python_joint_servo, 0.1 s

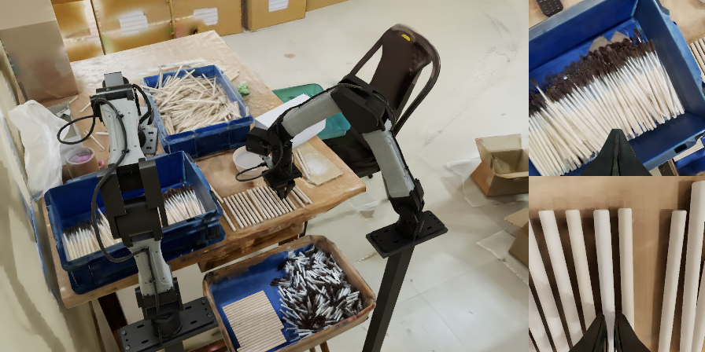R joints 38 121 78 -49 0 38, 292 -101 13, -2 -2 -100, 0 -100 2, 9. L joints -7 83 87 -72 7 17, 314 268 271, 37 -17 -91, -43 -90 0, 0. Camera -587 363 981, 68 -31 -67, -42 -91 0
right.servo_j([0.662, 2.114, 1.367, -0.847, 0.002, 0.665])
right.gripper.move(0.009)
left.servo_j([-0.125, 1.441, 1.520, -1.250, 0.129, 0.290])
left.gripper.move(0.000)

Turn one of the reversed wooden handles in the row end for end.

right.gripper.move(0.000)
